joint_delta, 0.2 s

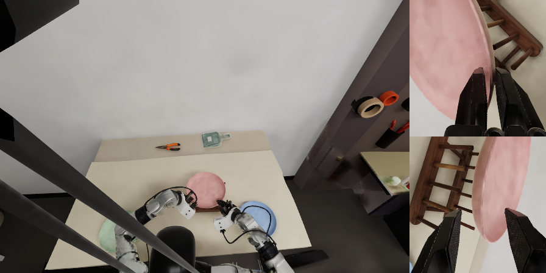R joints 0 -78 -11 -34 -6 -3 37, 288 -156 181, 70 47 -53, 44 29 85, 38. L joints -77 41 -50 -6 18 8 -69, 324 -25 161, 38 -49 -78, -45 64 -62, 6. Camera -111 -56 1020, 70 -4 -71, -3 -100 2

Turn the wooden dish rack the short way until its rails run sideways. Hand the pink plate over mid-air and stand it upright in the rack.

R404499619519475536488499 L500500500500500500500494
